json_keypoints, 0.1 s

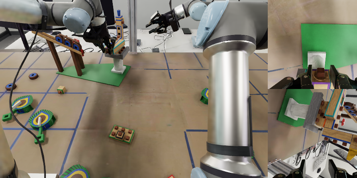R 860 -107 250, 9 87 -49, -17 50 85, 43. L 652 123 212, 30 -8 -95, 27 96 0, 34. Camera -67 -31 587, 74 2 -67, 2 -100 -1
{"right": {"points": [848.5, -210.9, 308.1, 865.2, -122.4, 222.8, 854.3, -91.0, 276.7]}, "left": {"points": [615.7, 133.6, 326.1, 658.8, 149.5, 212.0, 644.4, 97.5, 212.1]}}

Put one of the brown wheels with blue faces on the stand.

{"right": {"points": [848.3, -210.8, 308.1, 865.2, -122.4, 222.5, 854.2, -90.7, 276.9]}, "left": {"points": [611.0, 134.7, 338.4, 659.4, 169.8, 224.2, 634.4, 79.2, 224.5]}}
